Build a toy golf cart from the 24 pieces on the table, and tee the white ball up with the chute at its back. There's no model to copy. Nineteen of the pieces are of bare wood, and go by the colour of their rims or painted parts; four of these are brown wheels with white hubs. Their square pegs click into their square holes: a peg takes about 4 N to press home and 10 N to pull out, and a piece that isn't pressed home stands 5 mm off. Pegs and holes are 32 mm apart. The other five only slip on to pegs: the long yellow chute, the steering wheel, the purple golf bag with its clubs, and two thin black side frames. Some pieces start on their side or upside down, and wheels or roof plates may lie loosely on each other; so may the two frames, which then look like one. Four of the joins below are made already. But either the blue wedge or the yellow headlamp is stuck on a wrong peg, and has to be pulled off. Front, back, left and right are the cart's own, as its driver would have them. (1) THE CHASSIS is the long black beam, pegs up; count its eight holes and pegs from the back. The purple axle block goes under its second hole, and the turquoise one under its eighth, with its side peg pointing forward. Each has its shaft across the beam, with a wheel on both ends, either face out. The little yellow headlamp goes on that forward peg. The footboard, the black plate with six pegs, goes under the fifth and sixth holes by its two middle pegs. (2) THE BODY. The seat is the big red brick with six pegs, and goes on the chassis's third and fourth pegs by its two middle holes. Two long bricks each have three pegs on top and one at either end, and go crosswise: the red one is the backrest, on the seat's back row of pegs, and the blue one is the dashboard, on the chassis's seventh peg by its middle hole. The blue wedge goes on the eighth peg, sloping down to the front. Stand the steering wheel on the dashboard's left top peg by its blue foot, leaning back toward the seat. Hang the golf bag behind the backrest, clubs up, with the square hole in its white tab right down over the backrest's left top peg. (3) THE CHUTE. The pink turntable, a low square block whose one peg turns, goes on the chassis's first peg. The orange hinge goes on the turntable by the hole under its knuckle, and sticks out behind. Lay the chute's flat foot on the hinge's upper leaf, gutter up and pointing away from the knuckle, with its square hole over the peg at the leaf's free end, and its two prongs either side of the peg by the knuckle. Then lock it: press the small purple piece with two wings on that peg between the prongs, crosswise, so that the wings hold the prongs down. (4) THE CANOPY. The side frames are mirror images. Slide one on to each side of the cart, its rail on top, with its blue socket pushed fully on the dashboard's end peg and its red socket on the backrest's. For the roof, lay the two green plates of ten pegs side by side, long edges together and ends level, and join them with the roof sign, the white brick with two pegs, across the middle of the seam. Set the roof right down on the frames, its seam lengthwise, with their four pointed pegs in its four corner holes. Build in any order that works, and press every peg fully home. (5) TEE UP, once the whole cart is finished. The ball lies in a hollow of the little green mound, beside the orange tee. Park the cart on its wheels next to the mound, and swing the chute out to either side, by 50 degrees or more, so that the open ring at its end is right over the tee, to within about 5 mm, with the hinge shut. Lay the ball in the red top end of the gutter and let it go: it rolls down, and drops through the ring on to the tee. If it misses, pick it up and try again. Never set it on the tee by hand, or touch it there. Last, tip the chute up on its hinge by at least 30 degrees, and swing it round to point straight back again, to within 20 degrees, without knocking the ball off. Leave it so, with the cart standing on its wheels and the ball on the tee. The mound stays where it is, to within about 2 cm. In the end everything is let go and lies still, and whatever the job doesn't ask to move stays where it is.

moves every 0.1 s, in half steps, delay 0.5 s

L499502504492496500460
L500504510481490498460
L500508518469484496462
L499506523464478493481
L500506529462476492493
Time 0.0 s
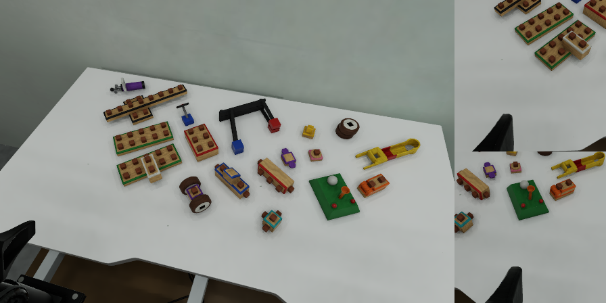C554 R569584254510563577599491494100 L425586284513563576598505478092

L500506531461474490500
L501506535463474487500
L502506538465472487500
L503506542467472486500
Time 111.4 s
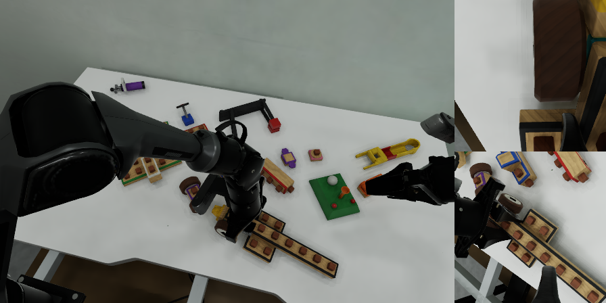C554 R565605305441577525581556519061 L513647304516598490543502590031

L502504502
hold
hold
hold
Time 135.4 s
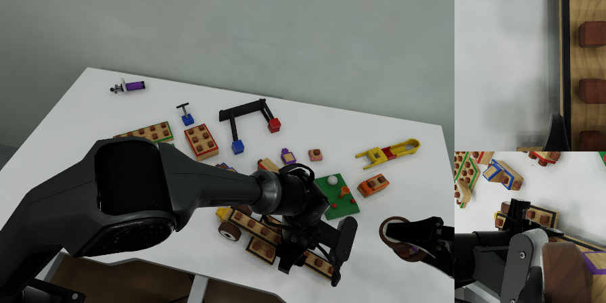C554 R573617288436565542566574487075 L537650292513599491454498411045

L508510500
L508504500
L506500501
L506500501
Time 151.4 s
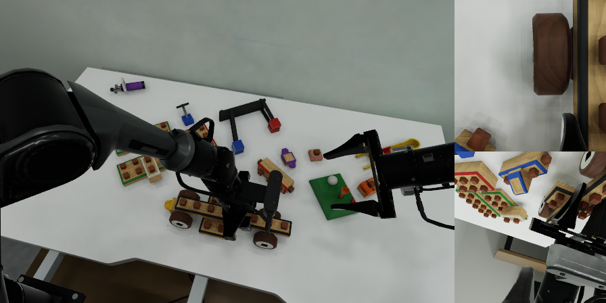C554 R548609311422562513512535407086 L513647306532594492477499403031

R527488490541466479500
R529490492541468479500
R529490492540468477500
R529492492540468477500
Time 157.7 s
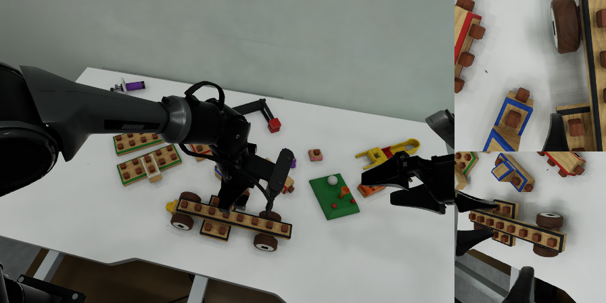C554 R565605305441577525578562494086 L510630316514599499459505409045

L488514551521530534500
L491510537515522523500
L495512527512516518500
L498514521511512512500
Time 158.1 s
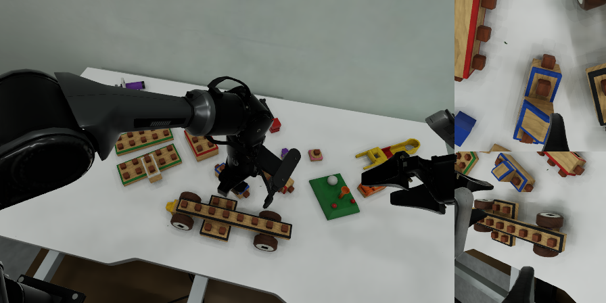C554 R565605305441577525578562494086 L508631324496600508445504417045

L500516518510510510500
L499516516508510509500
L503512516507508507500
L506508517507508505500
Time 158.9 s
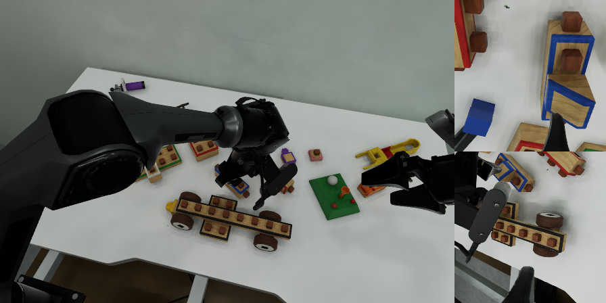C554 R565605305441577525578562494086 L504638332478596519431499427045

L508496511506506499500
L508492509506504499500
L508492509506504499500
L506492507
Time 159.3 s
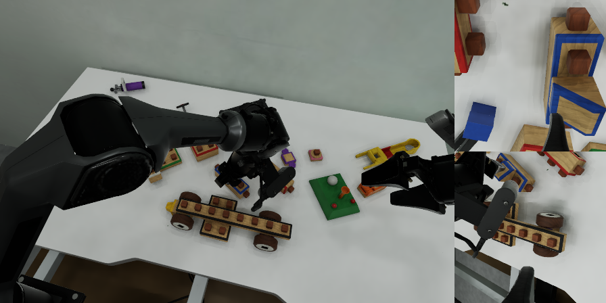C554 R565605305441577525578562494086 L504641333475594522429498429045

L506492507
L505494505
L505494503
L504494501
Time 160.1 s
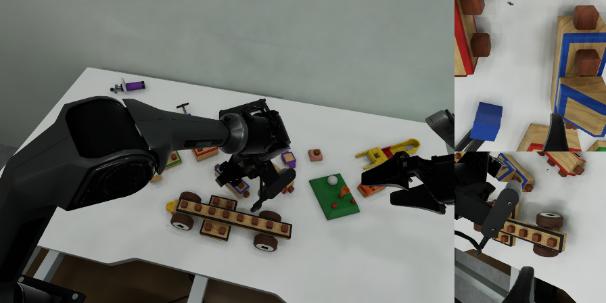C554 R565605305441577525578562494086 L505641334476594524428499431045

hold
hold
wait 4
L495514505
L492526510
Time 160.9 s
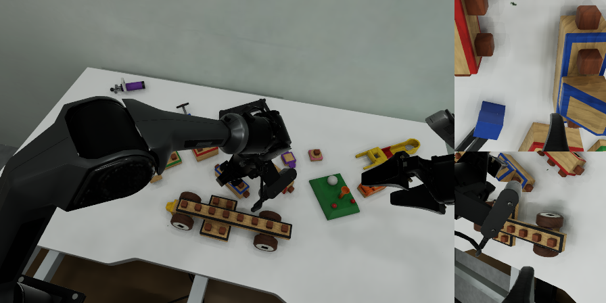C554 R565605305441577525578562494086 L505640334476594525428500431045

L490532512
L487538509
L483540506
L480538504
L482536504
L482534504
L482534504
L484530501
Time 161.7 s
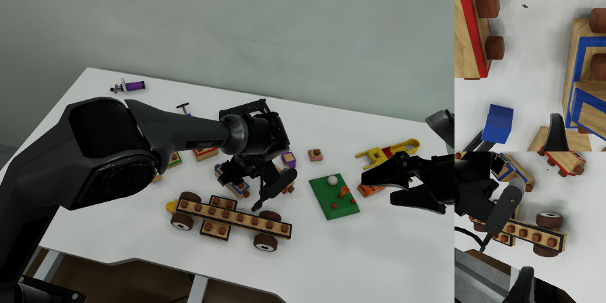C554 R565605305441577525578562494086 L506643336479594526427502432045

L485526499
L485522499
L485518499
L485518497
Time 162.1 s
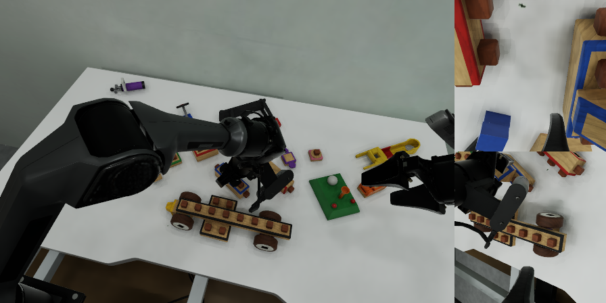C554 R565605305441577525578562494086 L505646336478594526427502432045

L485518497
L489514498
L494508499
L498504500
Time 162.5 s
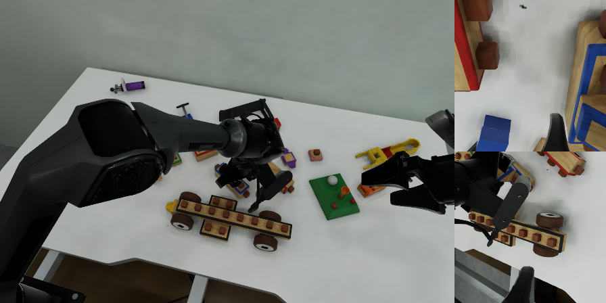C554 R565605305441577525578562494086 L505647337478594526427502432045

hold
hold
L500500500500498500460
L500500500500498500460
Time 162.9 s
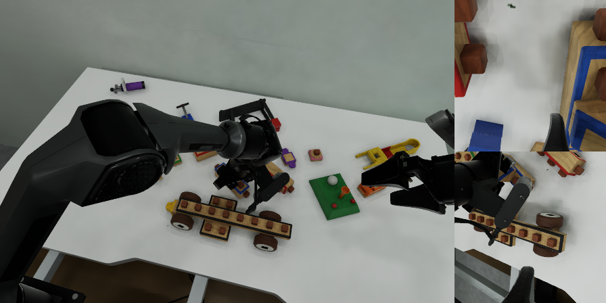C554 R565605305441577525578562494086 L503649336477594525427500431045

L500500500500500500470
L500498500500500500470
L500498500500500500470
hold
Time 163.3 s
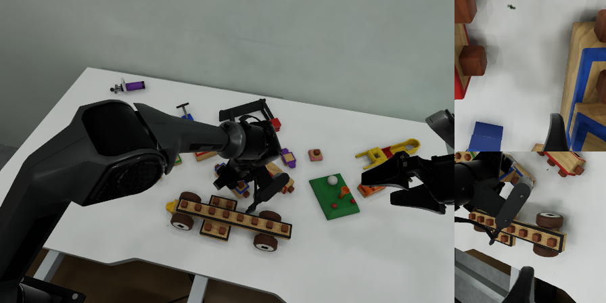C554 R565605305441577525578562494086 L503649336477594525428500431031

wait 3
R500502500500500500460 L498470498
R500500500500502500461 L498442498
R500500500500500500475 L501416496501510504490
R500500500500500500494 L507402494504520507490
L509420494504520507490
L516434491506528509490
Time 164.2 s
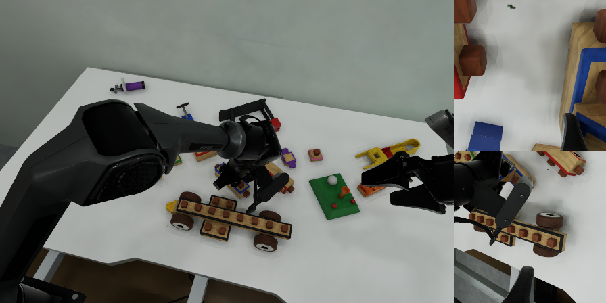C554 R565605305441577525578562494062 L503648337476594525428500431031

L518442490507538513490
L518446490509544514490
L518450490509546514490
L516456489509546516490
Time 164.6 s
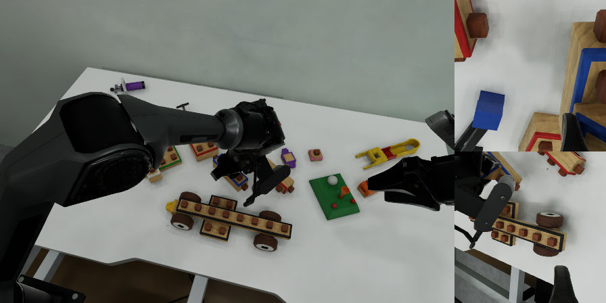C554 R565605305441577525578562494047 L503637337475593527424498435030

L516462489509546516490
L516468489509546516490
L516472489509546516490
L518474488511546516490
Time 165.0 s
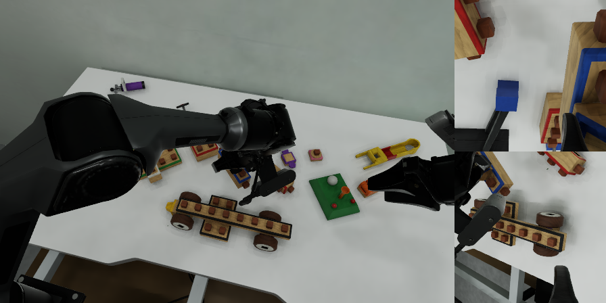C554 R565605305441577525578562494047 L506629335476590537411494455030

L520476490511546514490
R482494514497502496500 L522478489511548514490
R465486528493506495500 L522480489509548514490
R445486542490508492500 L522484489509544513490
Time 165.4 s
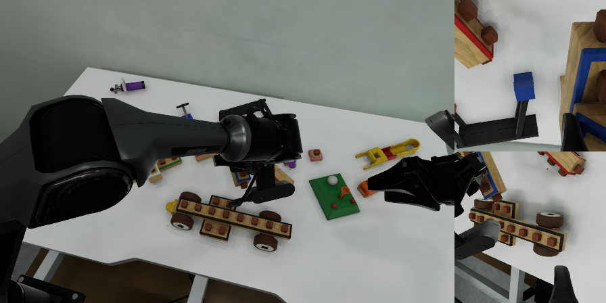C554 R565605305441577525578562494047 L507626334476586545404487475030

R437488552488508490500 L520486490509542513490
R444494546490508490500 L519486492508534509490
R442500547488510490500 L519488492508534509490
R439508549486510491500 L519490492508534511490
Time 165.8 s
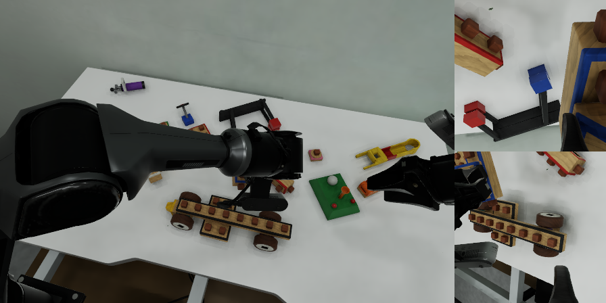C554 R563604306442578524579561492047 L509625332481582554402479498030

R444508546488508492500 L517492492508532509490
R442512547486508491500 L516502491508532509490
R437514550486508491500 L518510490506534509490
R439514549488510490500 L518512490506532509490
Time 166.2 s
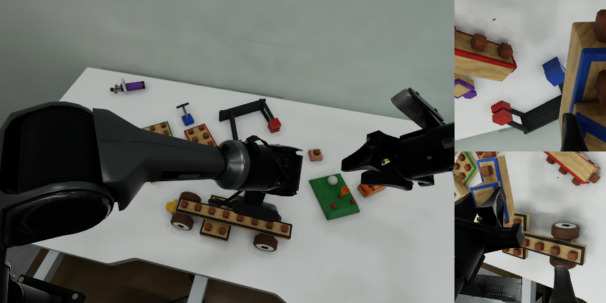C554 R553602313447582522581556485047 L511625331486579559405472515030

R439520549488510490500 L515506493505522505490
R437524550487510488500 L511500496503514504490
R439524549488508490500 L507498496502508502490
R438534545486508491500 L505496497
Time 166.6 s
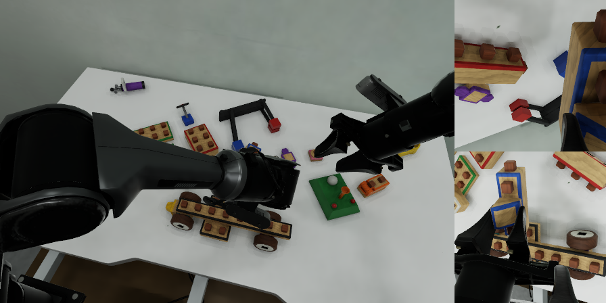C554 R541604322452586516583550476047 L513627330493577564411466531030

R441540543486508491500 L505496497
R444544536486506491500 L505496497
R461532520491504494500 L505498497
R475534509493502495500 L504498497
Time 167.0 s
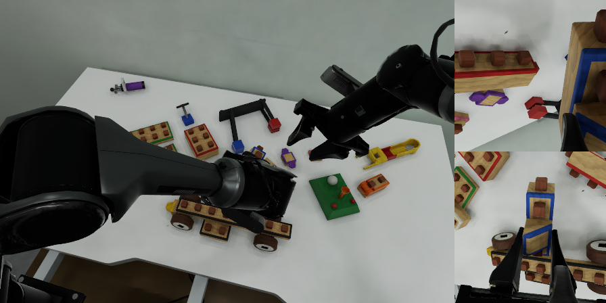C554 R531607330458590513584544469047 L514627330496576565414464536030

R483536506
R483538506
R483534506
R483526508
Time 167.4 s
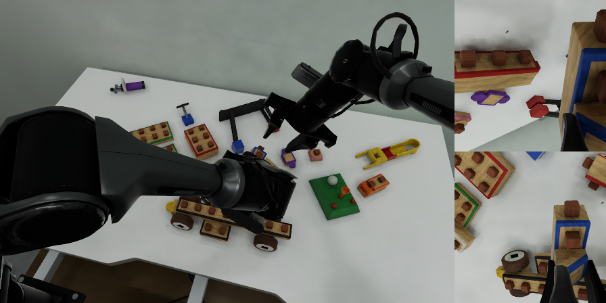C554 R524613336462592509585538463047 L514627329497576565415464537030

R487524507
R487522507
R487522505
R487522505
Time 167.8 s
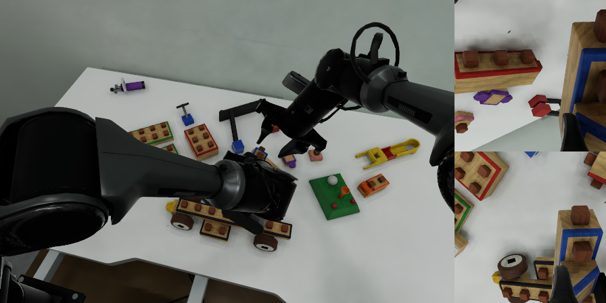C554 R522618336463593507585537462047 L514627329497576565415464538030

R487518505
R488514502
R488508502
R488506500
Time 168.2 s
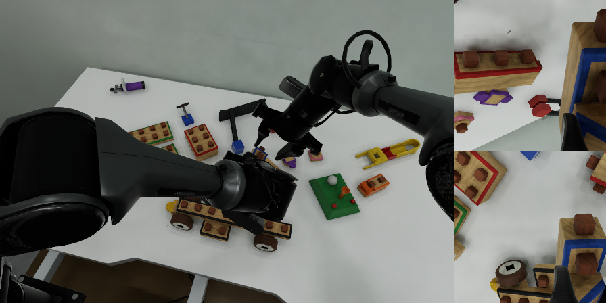C554 R521621336464593507585536462047 L514627329497576565415464538030

R490506500
R490506502
R492504502
R494502501
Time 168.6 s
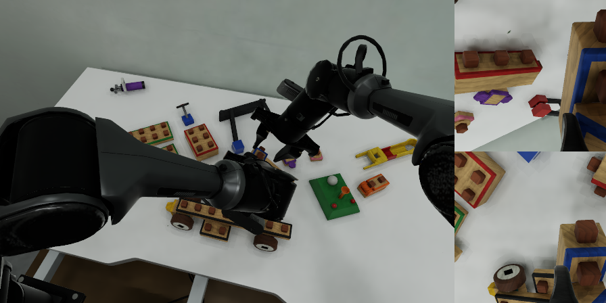C554 R521623337464593507585536462047 L514627329497576565415464538030

R496498503
R498496502
hold
hold
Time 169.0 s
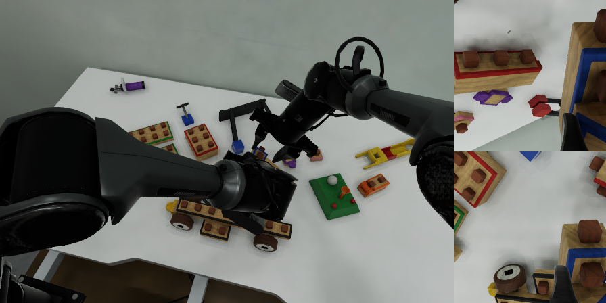C554 R520624336464593507585536462047 L514627329497576565415464538031

hold
R495514503
R489524506
R487530507500502500500
R489528504
R491522504
R493520504
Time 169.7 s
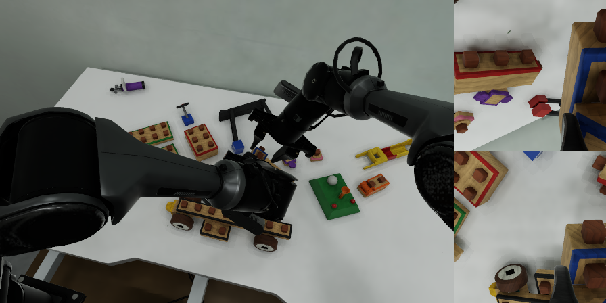C554 R519624337463593507585537463047 L514627329497576565415464538031

R495518503
R494518501
R494518501
R494512501
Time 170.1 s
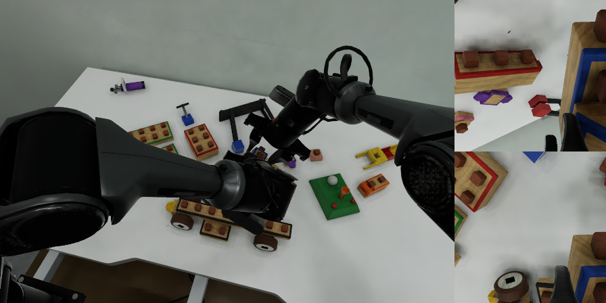C554 R518629338464593508585536462047 L514627329497576565415464538031

R496508501
hold
hold
hold
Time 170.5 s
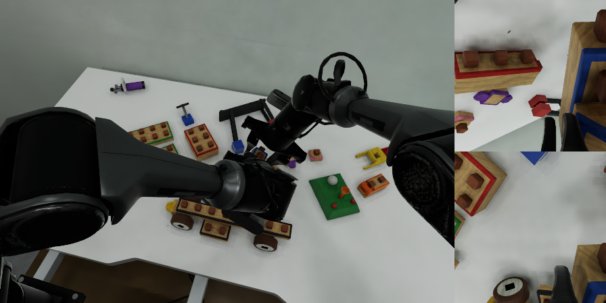C554 R517632338464593508585536462047 L514627329497576565415464538031

R500502500500500500460
R500502500500500500460
R500500500500500500469
R500500498500500500470
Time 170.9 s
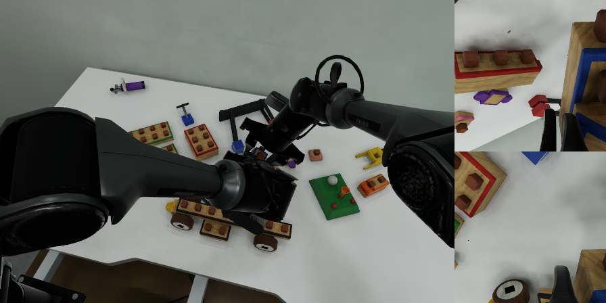C554 R516632338464593508585537462047 L514627329497576565415464538031

R500500500500500500470
R500500500500500500470
hold
hold
